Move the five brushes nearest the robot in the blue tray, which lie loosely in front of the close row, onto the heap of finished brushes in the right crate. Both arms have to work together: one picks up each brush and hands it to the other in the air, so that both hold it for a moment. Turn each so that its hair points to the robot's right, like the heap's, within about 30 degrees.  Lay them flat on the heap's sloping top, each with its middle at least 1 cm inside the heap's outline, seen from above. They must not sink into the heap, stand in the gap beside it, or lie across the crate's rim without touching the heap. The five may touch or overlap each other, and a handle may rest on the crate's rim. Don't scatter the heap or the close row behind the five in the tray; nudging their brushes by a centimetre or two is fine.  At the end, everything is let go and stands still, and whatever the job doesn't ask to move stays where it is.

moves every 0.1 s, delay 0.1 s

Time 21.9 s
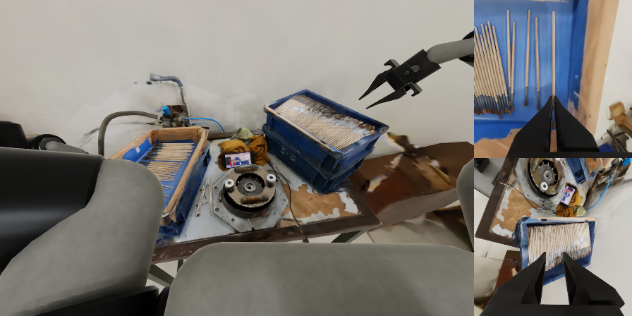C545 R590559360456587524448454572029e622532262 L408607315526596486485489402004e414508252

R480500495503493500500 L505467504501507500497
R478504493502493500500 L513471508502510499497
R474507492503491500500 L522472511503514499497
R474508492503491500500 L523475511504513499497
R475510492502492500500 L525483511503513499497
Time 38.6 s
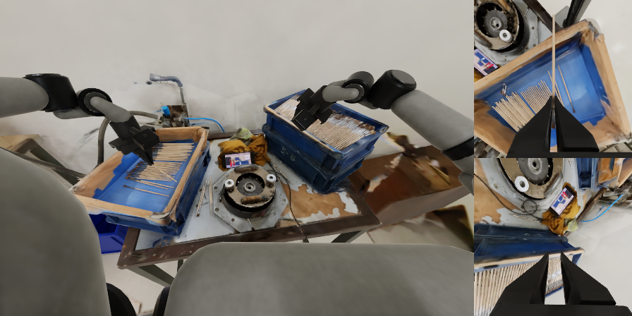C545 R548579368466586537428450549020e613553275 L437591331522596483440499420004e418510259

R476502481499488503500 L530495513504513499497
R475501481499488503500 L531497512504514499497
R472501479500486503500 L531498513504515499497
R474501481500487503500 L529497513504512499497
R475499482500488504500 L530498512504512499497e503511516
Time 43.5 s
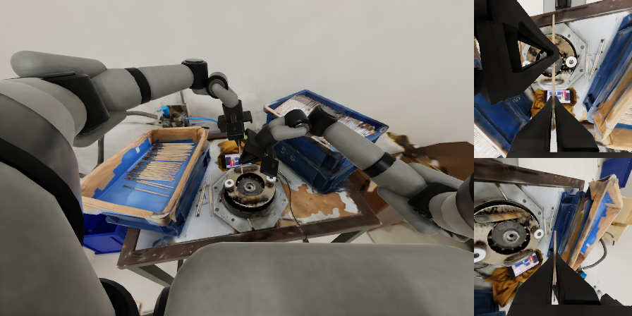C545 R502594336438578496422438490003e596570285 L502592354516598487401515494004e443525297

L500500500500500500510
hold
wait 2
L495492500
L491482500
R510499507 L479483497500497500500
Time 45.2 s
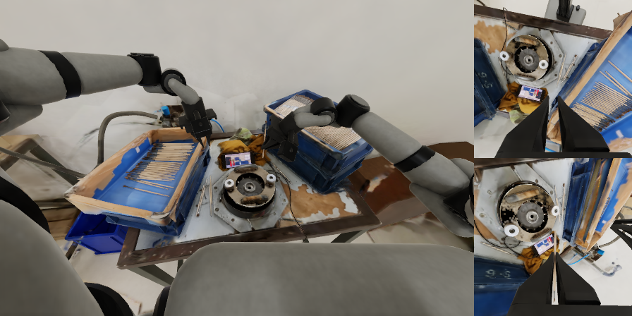C545 R521591349444582512418443510003e606563280 L475587347516598485408509463015e430514282

R523495516501512498497 L473501490497488500500
R523495515500512498497 L470501490497487501500
R527495517500515497497 L470500489497485501500
R524494516500513497497 L474500491497487501500
R523495515501512497497 L471500491497487501500
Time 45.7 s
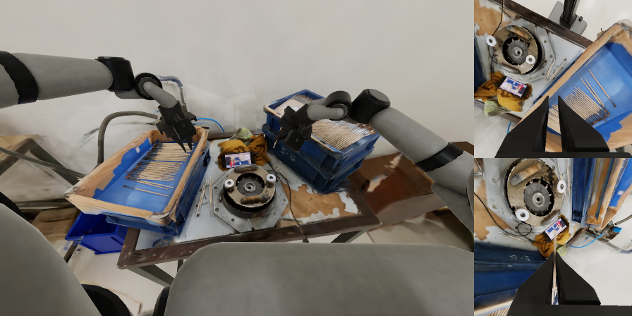C545 R533588358452584525421447529003e610560277 L460587342518597483419505442015e425511273

R528496518500514497497 L469500489497486500500
R526495516500512497497 L472501490497488501500
R525496515500512496497 L470501490497487502500
R529495518500515496497 L468501489496485501500
R527495517501513496497 L472501489496487501500
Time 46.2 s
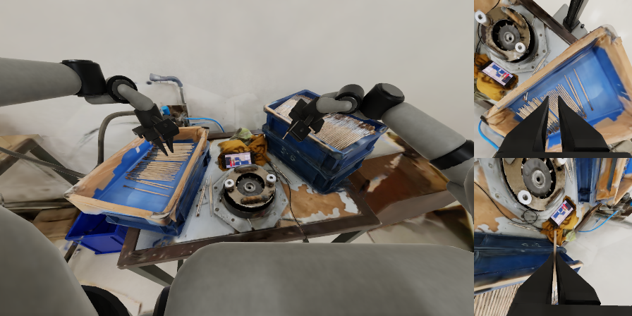C545 R545585366462586534427449546003e612557275 L448587338521596483433501426015e422509266

R526495516501512496497 L469503489496486502500
R529494519500514496497 L468505488496485501500
R526493517501513496497 L472504489497488501500
R526492517501513496497 L471510489497487501500
R529491519501514496497 L472516488496485501500
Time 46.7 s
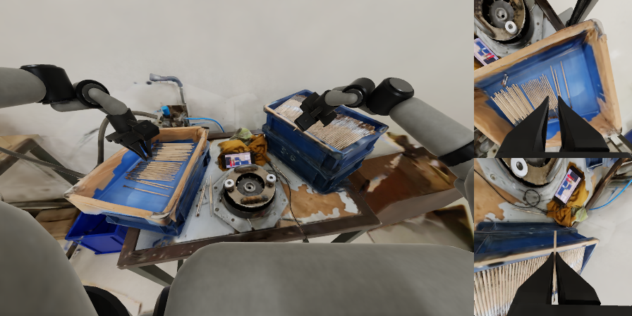C545 R557584374475588541437453562003e613556275 L433588333522596483451496413015e420508260

R525491517501512496497 L476516489496487501500
R523493516501512497497 L479522490497489500500
R523495517501512497497 L483527493498489500500
R525497517501512496497 L482532490496489500500
R514497510500507498497 L488521492497494500500
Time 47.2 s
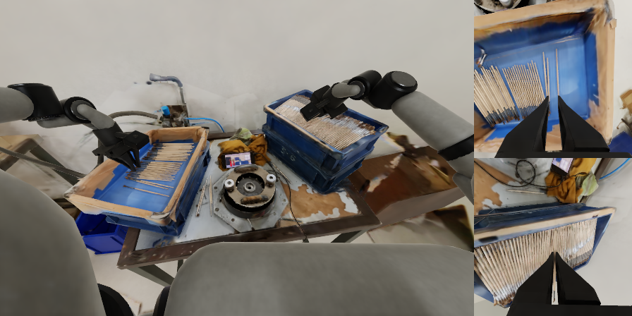C545 R570582382490588547450455574003e612554276 L423597330524596483469491405015e419510259

R507505506500503499497e500494502 L493518496
R508511506500503499497e500496501 L496519497
R510511507 L496521496
R510507507 L498518496
R506506505501501500497 L499515497
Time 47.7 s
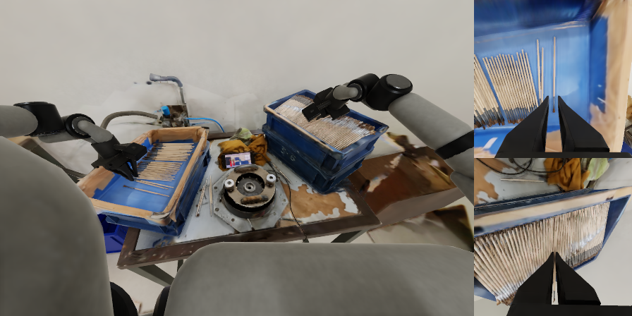C545 R576585385495588547454456578003e612554277 L419606328525595482474489404015e418513261

R503505503 L499513497
R502506503501501499497 L498512497
R503507503 L498511497
R502507502 L498511497
R504507503 L499510498
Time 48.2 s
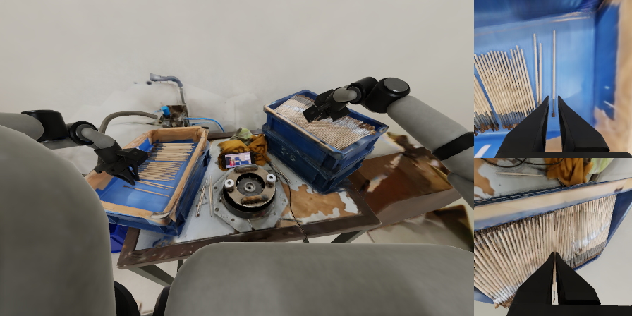C545 R578588387497588547455456578003e611555278 L418610327525595482474489404015e418515262

R502505502 L499508498
R500503501 L500505499e497504498
R498501501 L500503499
R498501501 L500502498
L496503496
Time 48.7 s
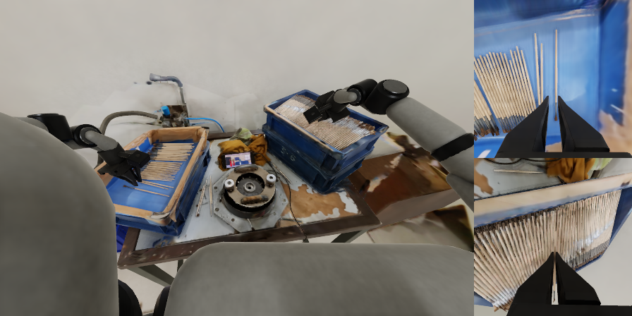C545 R579589387497588547456456578003e611555278 L419612328526595483473490404015e417517263

L497502497
L499502498
L499501498
hold
hold
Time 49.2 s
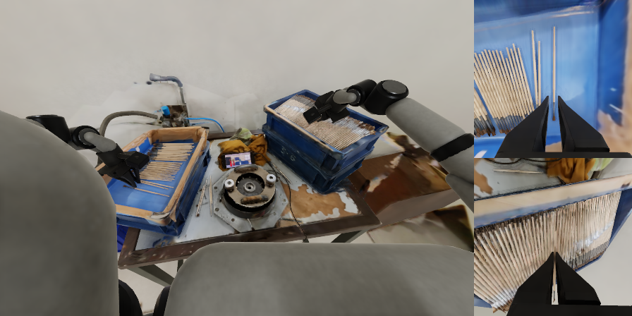C545 R579589388497588548455456578003e611555278 L418613327525595482473489404015e417517263

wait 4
R500502500 L499504500
R500504499500501500497 L498507499
R501506499 L499509499
R501507499 L498508501
R501505499 L500506502
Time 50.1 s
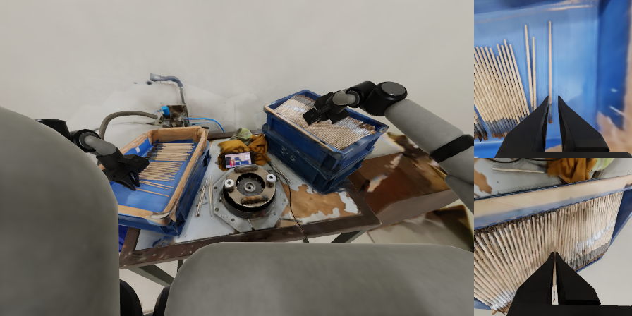C545 R579590388497588548455456578003e611556278 L417615325524595481474488404015e417518263

R500504500 L502506503
R501505500 L503506504
R501506499 L502507503
R502505499 L502505503
R502503500 L502505501
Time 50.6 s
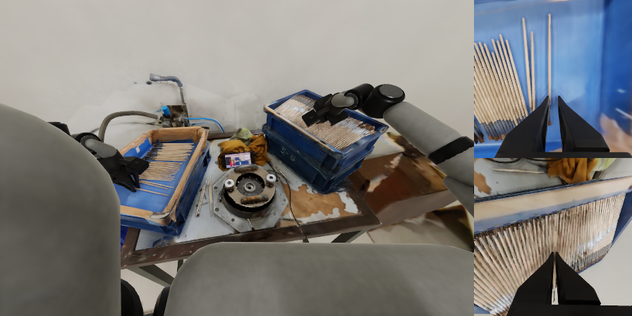C545 R578592387497588548455456578003e611556277 L416617326524595482474488404015e417519263

L503504501
L503504501
L503504501
L503504501
L503504501
L503504501
R500500499500501500518 L503504501501500499485
R500500500500501500518 L503504501501500499485
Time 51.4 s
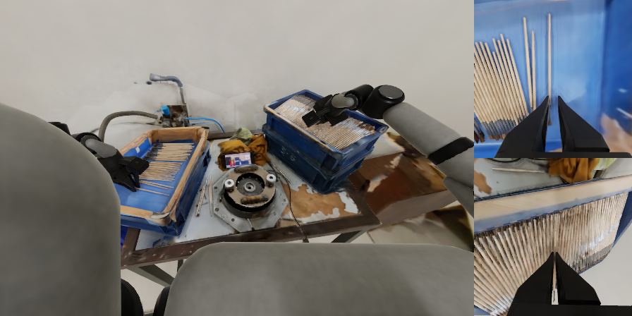C545 R579592388497588548456456578005e611556277 L416617326525595482474489404009e417519264

R500501499499500500514 L502504499
L502504499
L502504499
L502504499
L502504499
L502504499
L502504499
R500491498 L501494500
R500481496 L501484501
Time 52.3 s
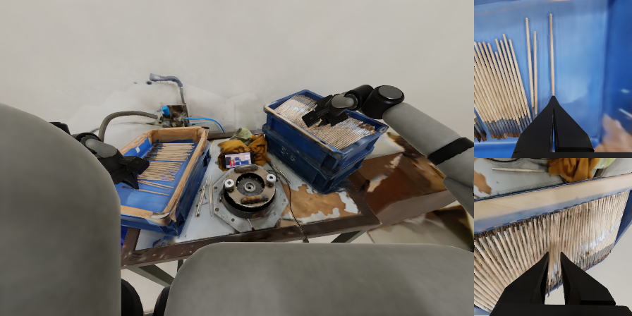C545 R579593387497588547456457579020e611556277 L416617326525595483474490404000e417518263

R497471492501498500500 L499471503
R496463491502497500500 L499461506
R488472487501493501500 L500457508503504500500
R479483483501489502500 L503458510504508499500
R480492484500489502500 L505464511504507498500
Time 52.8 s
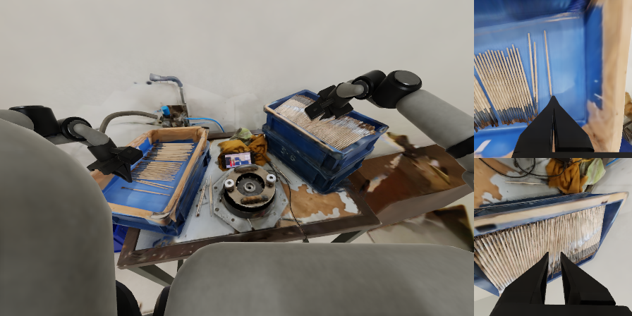C545 R573582381492588546450456575020e614552275 L416605326524595480470488406000e417514260

R479496484500489503500 L513469511504509498500
R475499483501487503500 L520471511505512498500
R475499484501487503500 L523472513505512498500
R476499485501488503500 L526480514505513499500
R474498483501487504500 L534488514505514498500
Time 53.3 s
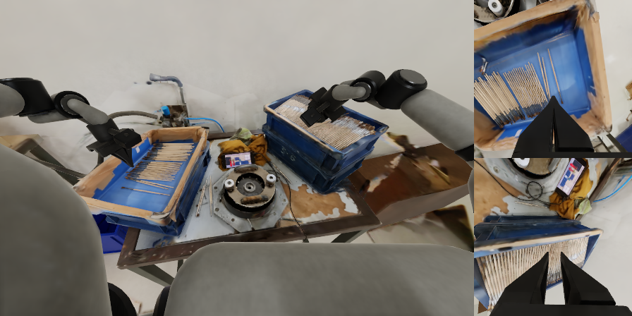C545 R561581373479588542437455563020e615550273 L423592330522596481454494412000e418511259

R474498484501488504500 L535491513504514498500
R476498485500488503500 L534493514505513498500
R472499482500486504500 L534494515506514498500
R473498483501487504500 L534496514505513498500
R472498483501487504500 L536496514505513498500
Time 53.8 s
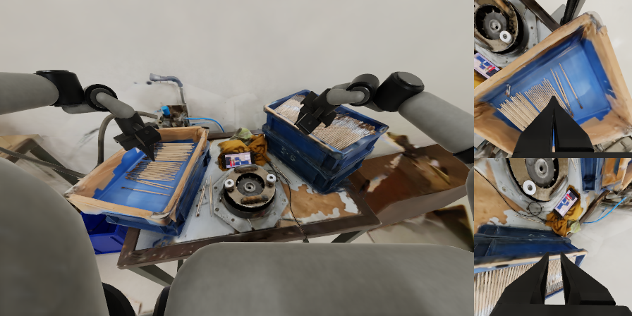C545 R549580365466587536427452548020e615551273 L438591335520596481434499425000e420511264

R470499482500486504500 L537496514505514498500
R471499483500487504500 L535495513505514497500
R472497483500487504500 L536495514505514497500
R470495482501486504500 L536497513505514498500
R472496483501487504500 L536497512505513497500
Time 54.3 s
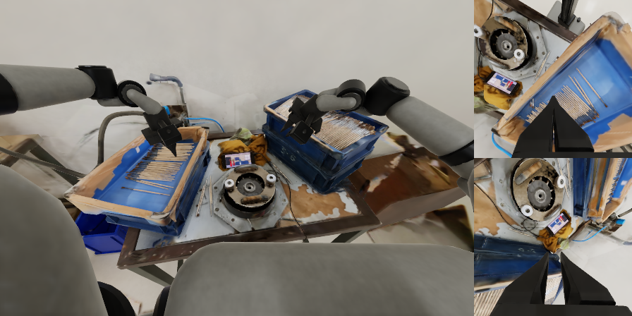C545 R536581356455585526421448532020e613554275 L454590340518597482419504442000e422513271

R473497483500487504500 L536498511504513497500e505510516
R471496482500486504500 L536499512504514498500
R474496484500488503500 L535500509503514498500
R475497484500488503500 L535501508503514498500
R473498482500486503500 L535499511504514498500
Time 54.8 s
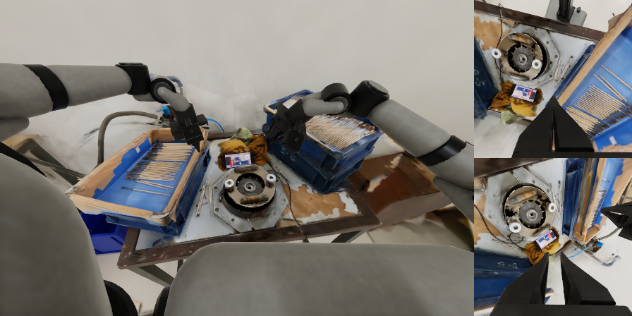C545 R522581347445582514419443514020e609558279 L471590345517597485408510463000e426518280

R474498483500487503500 L532499510503512498500
R475502485501488503500 L534500509503513498500
R474507485501487503500 L534500511504513499500
R475511485500488503500 L534499510504513498500
R482513492500493502500 L530499508502509498500
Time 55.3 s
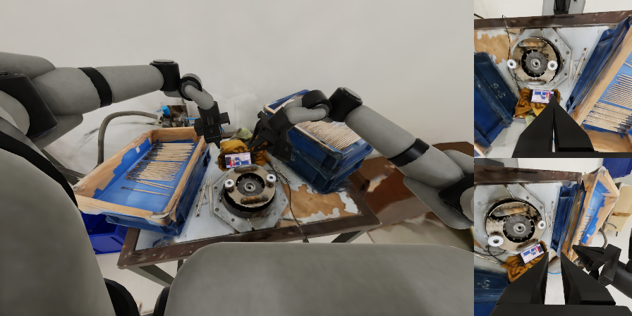C545 R509583338439579500421439496020e603562284 L487591350516598487402514485000e433522289

R489515497501497501500 L523499507501504499500
R493516497 L518499506
R494514496 L515498505501502500500
R494510498500498501500 L512498506
R495508498 L511498505501501500500
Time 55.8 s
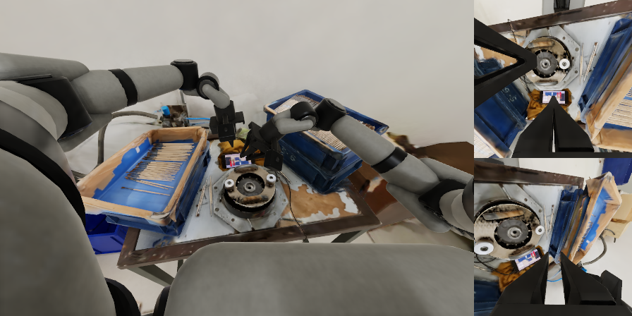C545 R504590336439579498421439491020e599567285 L497591352516598487401515492000e439525294

R495506498 L509498504501501499500
R495506498 L508498504
R495507497 L508498504500501499500e509496504
R496507498 L509498504e510495504
R497504498 L507497502
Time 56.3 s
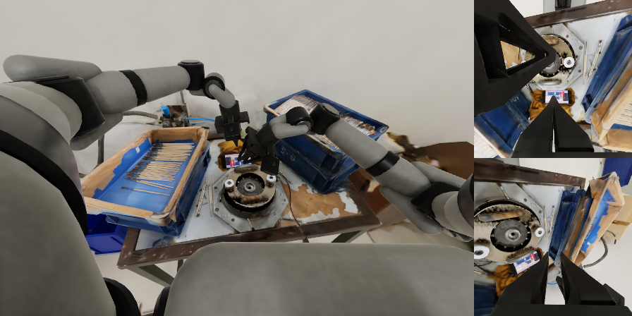C545 R502593336439579498421439491020e597570285 L500592354516598487401515493000e442526296

R498501499 L506494501
L503496501
L502497500
L502496500
L502497501
L502497501
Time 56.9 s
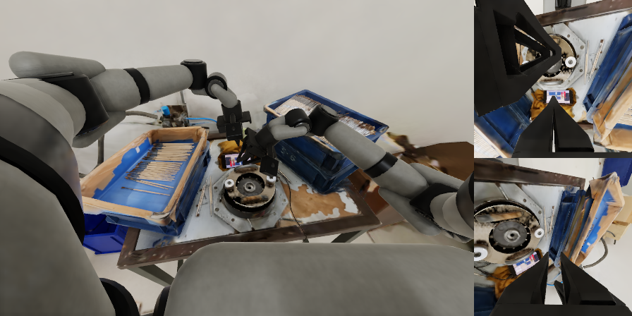C545 R502594336439579497421439491020e597570285 L501592354516598487401515494000e443525297

L501499500
hold
hold
hold
L496490500500501500516
L492481501500501500516
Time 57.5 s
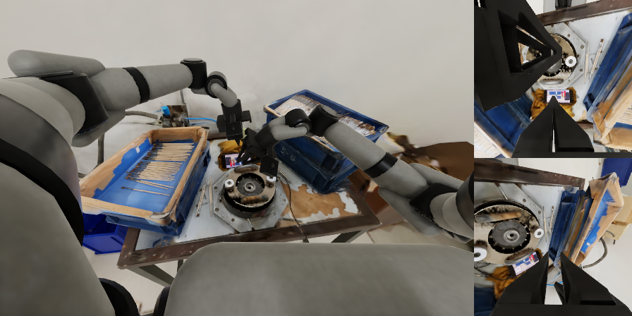C545 R502594336438579497422439490020e597570284 L502591354517598487401516494001e442525296

L479483498500497501513
L467491494500493502500
L459499490498488502500
L461500489496484501500
L473499493497488501500
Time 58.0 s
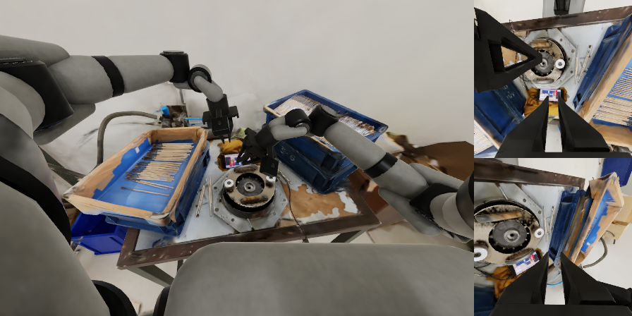C545 R502594336438579497422438490020e597570285 L490586351516598486402514485015e436519291

L473499493498488501500
L471499490497485501500
L474500492497488501500
L471499495498487501500
L469500491497484501500
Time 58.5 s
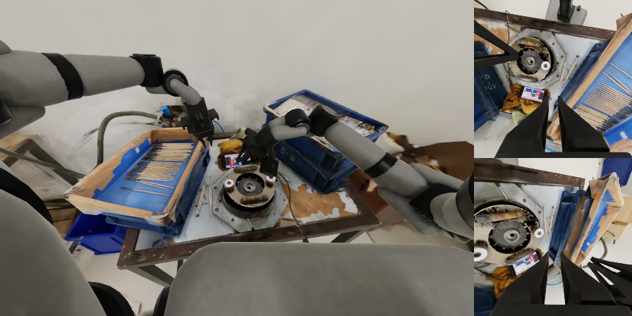C545 R502594336438579497422438490020e597570284 L477587346517597485407511464015e429515282

L475500492498488501500
L472499493498487501500
L471499491497485500500
L476500491497488501500
L472500492497487501500
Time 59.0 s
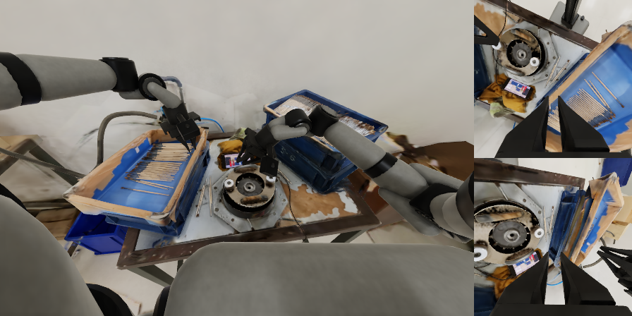C545 R502594336438579497422438490020e597570284 L464587342519597484418507444015e425512273

L469499491497485501500
L474500491497488501500
L472500491497487502500
L470500490497485501500
L475501490497489501500
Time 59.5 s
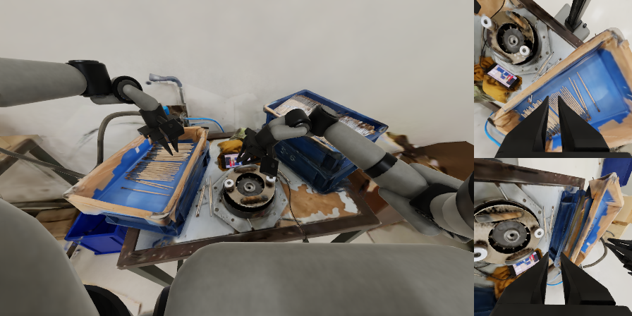C545 R502594336438579497422438490020e597570284 L451587338521596484432503427015e422509266

L472501490497487502500
L469500489496484502500
L473500490496488501500
L472502490497488501500
L469505489496485501500
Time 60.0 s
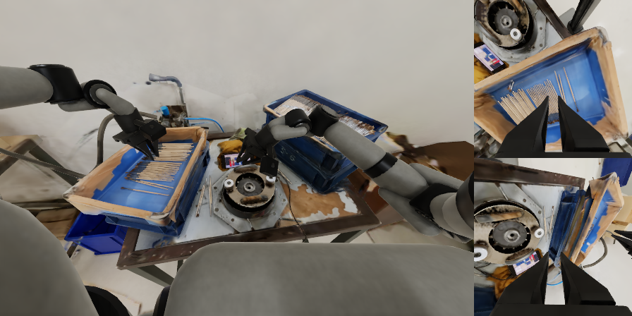C545 R502594336438579497422438490020e597570284 L438588334523596485449499414015e420508259

L475506490496488501500
L473510490496487502500
L473517488495484501500
L479516489496488500500
L480521490497490501500
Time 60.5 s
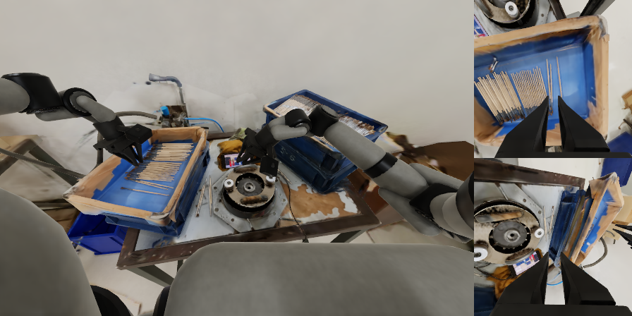C545 R502594336438579497422438490020e597570284 L426592330524596485469493405015e419508256

L483526493498490501500
L481531489496490501500
L488520492497494500500
L493516496
L495518497
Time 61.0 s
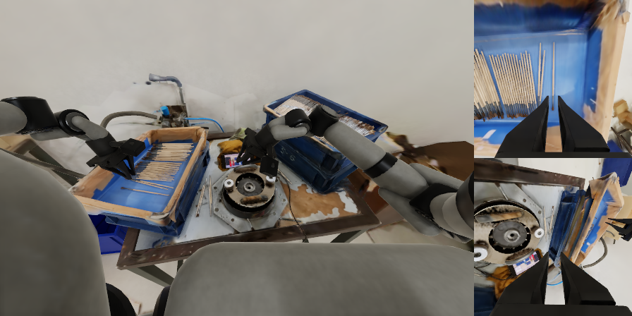C545 R502594336438579497422438490020e597570284 L419601327526596485482490402015e418511257

L495520496
L497517496
L498514497
L497512497
L497511497
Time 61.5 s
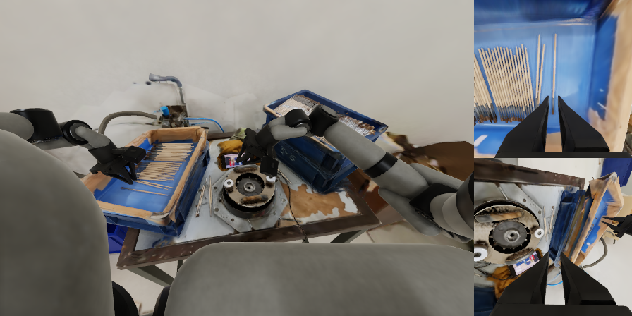C545 R502594336438579497422438490020e597570284 L417608326526596486483490402015e417513258

L497511497
L497511497
L498510497
L499507498
L499504498
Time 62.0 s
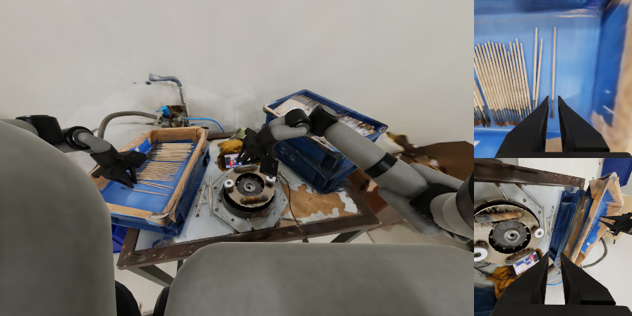C545 R502594336438579497422438490020e597570284 L417611326526595486483490402015e417515260

L499503498
L498503498
L498503498
L499503499
L500502499
hold
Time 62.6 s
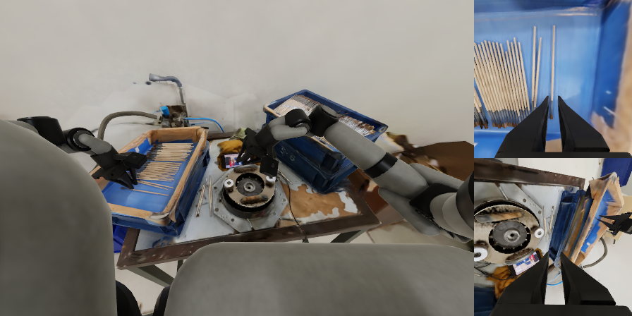C545 R502594336438579497422438490020e597570284 L416612325526595485483489402015e417515260

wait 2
L500503501500501500500
L500507501500502500500
L501509500
L502507501500502500500
L501505502
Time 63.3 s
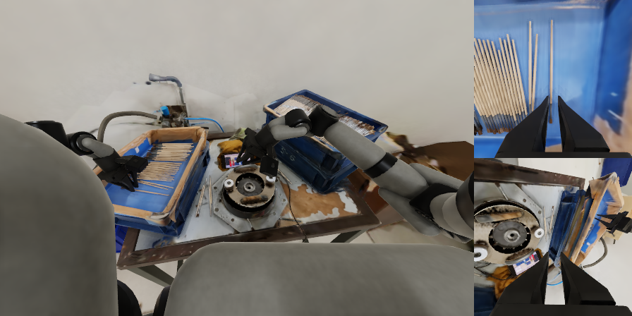C545 R502594336438579497422438490020e597570284 L416615325525595484481489402015e417516261

L501505502
L501505502
L500505502
L500503501
L500501502
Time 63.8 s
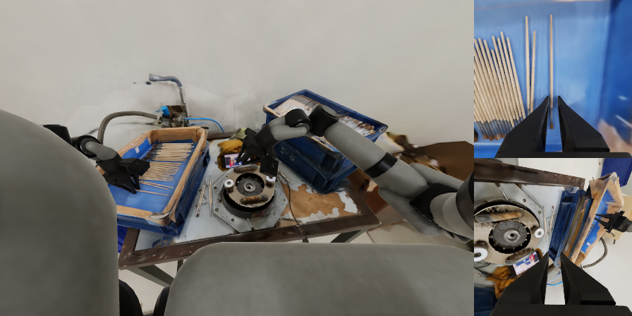C545 R502594336438579497422438490020e597570284 L416618325525595484480488403015e417518262

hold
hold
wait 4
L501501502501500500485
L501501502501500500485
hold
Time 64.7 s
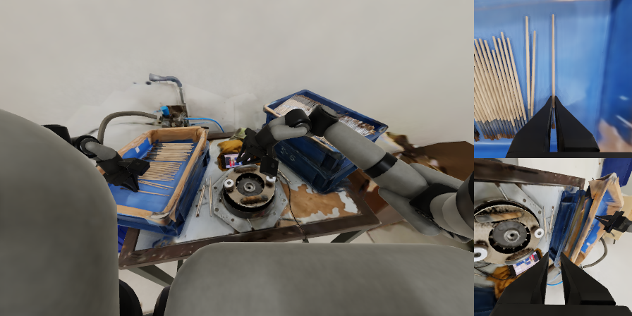C545 R502594336438579497422438490020e597570284 L416618325525596484480489403004e417517262

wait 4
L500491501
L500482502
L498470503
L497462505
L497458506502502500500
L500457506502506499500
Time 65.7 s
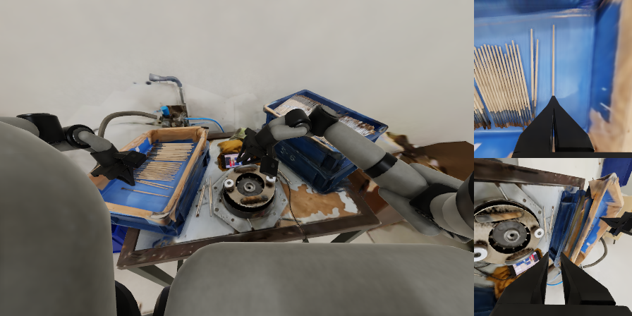C545 R502594336438579497422438490020e597570284 L416609326524596483479488403000e417514260

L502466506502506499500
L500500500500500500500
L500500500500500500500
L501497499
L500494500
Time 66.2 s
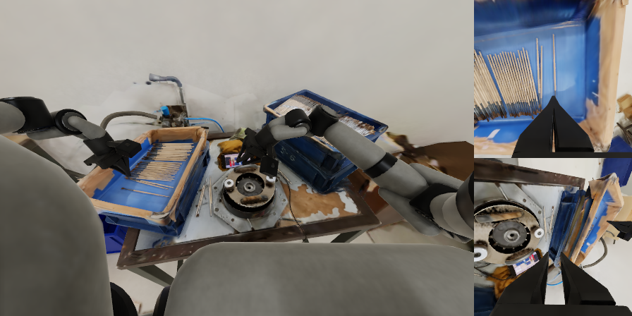C545 R502594336438579497422438490020e597570284 L417601327524596484474491404000e417512258

L500495500
L500495500
L500496499
L503506497500500500516
L504515495499499500516
L505517495499499500513
L504517494
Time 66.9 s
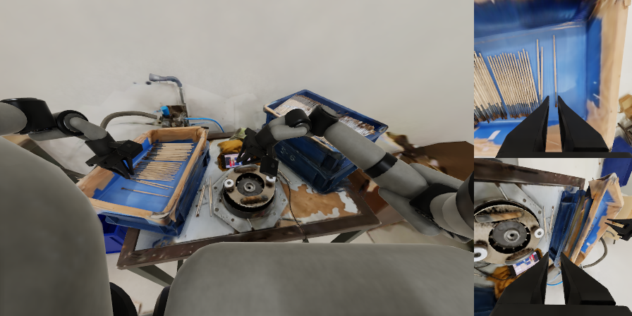C545 R502594336438579497422438490020e597570284 L417603327524596484474491404015e417512258

L505516495499499499500
L504515495
L503513495
L502511496499498500500
L502510497
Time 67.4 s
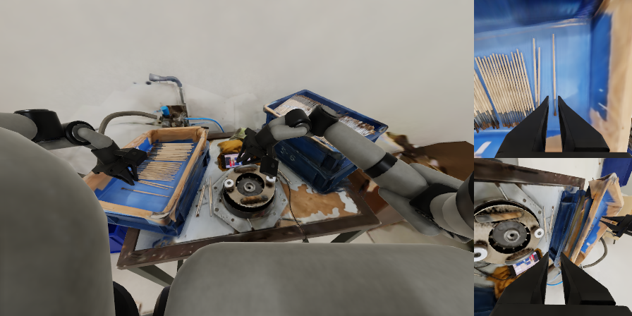C545 R502594336438579497422438490020e597570284 L419608326525595484476490403015e417513259

L504511497
L504511496
L503509496
L501506497
L501504498
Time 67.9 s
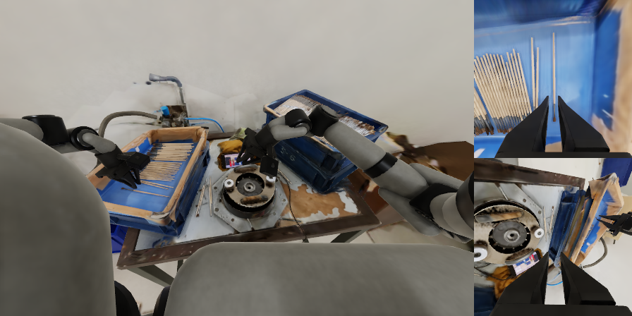C545 R502594336438579497422438490020e597570284 L420611325526595484477490403015e417514260

L501504498
L501504498
L501503498
hold
hold
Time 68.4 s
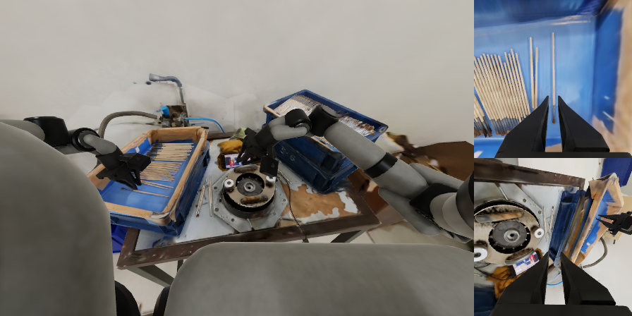C545 R502594336438579497422438490020e597570284 L420612325525595484477490403015e417515260

hold
L500505498500499500500
L500508498
L500507497499499501500
L500506499
L500505500
L500504500
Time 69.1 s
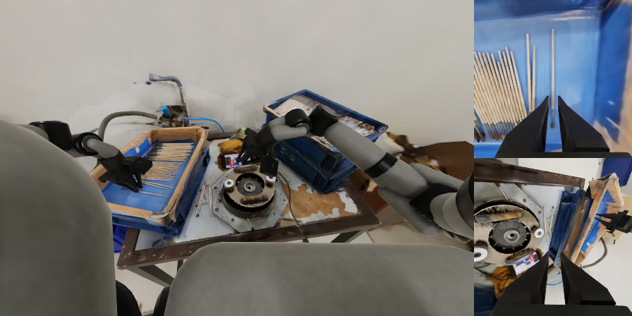C545 R502594336438579497422438490020e597570284 L420615324525595484478489403015e417515260

L499504499
L498504500
L499505500
L499504500
L498501500
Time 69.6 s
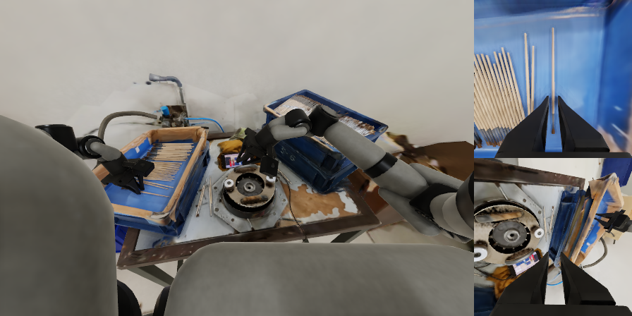C545 R502594336438579497422438490020e597570284 L421617324525595483478489403015e417516261

L498500500
L498501500
L498501500
L498500500
L498500500
L498501500
L498500500
L498500500500500500485
L498500500500500500485
L498501500
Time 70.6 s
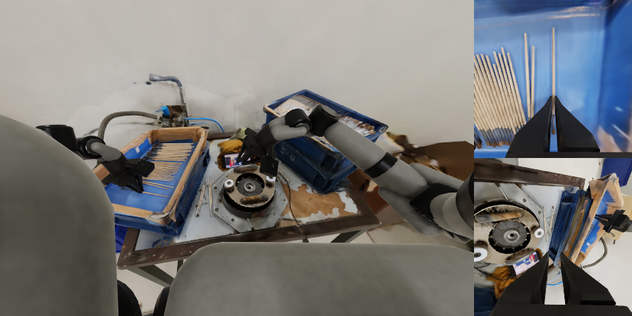C545 R502594336438579497422438490020e597570284 L421617324525595484478489403004e417516261

L498500500
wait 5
L498492501
L498484501
L499473503
L499465506
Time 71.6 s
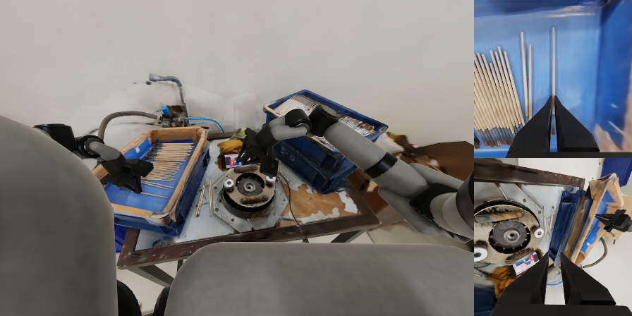C545 R502594336438579497422438490020e597570284 L420616323524595482477487403004e417516261

L502459508503502499497
L504457509503505498497
L504467508503505498497
L511470510504509499497
L518468509504514498497
